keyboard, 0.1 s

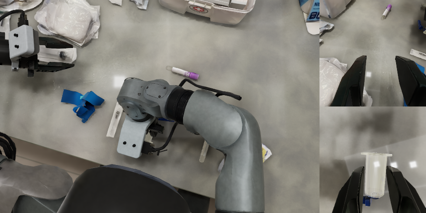R -42 696 -4, 9 91 -40, -94 21 27, 23. L -204 603 153, 87 48 5, 8 -4 -100, 35. Camera 714, -2 100 8, 100 2 0

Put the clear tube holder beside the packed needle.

R> x23
